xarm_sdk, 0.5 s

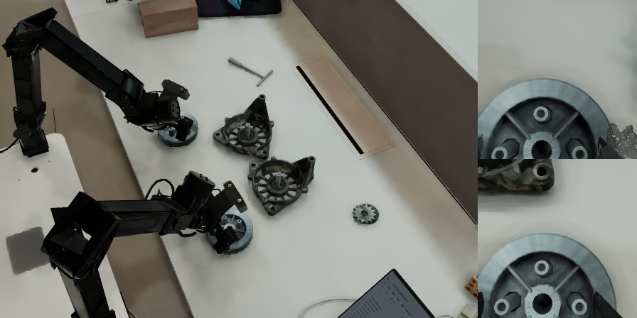R 360 -164 42, 63 4 -78, 5 -100 -2, 78. L 365 188 44, 55 33 -77, 52 -86 0, 79. Camera 96 -806 1182, 26 56 -79, 91 -42 0
right.set_servo_cartesian([360.2, -163.9, 42.5, -178.9, -39.1, 2.2])
right.set_gripper_position(744)
left.set_servo_cartesian([364.9, 187.7, 43.7, -179.9, -40.1, 31.1])
left.set_gripper_position(750)

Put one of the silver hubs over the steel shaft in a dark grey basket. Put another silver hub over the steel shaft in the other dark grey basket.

right.set_servo_cartesian([360.4, -164.8, 42.4, -178.6, -39.3, 2.0])
right.set_gripper_position(211)
left.set_servo_cartesian([364.9, 187.7, 43.4, -179.9, -40.1, 31.1])
left.set_gripper_position(201)
